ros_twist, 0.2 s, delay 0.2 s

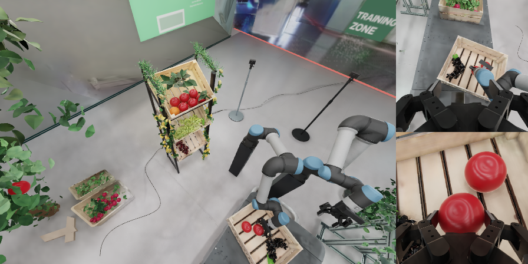R 567 237 70, 39 -15 -91, -52 -85 -8, 78. L 390 407 541, 56 -11 -82, 3 -99 15, 85. Camera 988 -97 1559, -45 -41 -79, -67 74 0

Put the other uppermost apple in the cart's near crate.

right_twist: {linear: {x: 0.000, y: 0.000, z: 0.000}, angular: {x: 0.00, y: 0.00, z: 0.00}}
right_gripper: {position: 0.085}
left_twist: {linear: {x: 0.000, y: 0.000, z: 0.000}, angular: {x: 0.00, y: 0.00, z: 0.00}}
left_gripper: {position: 0.085}
